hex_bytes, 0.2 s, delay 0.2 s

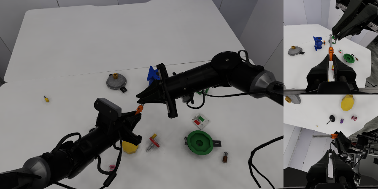R 3 432 314, -88 48 -3, 17 25 -95, 6. L -18 500 299, 63 34 70, 77 -16 -61, 9. Camera 688, 0 80 60, 100 0 0

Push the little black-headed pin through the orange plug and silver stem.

7FD81C8467F47D182AFFF800800800800800800FFF
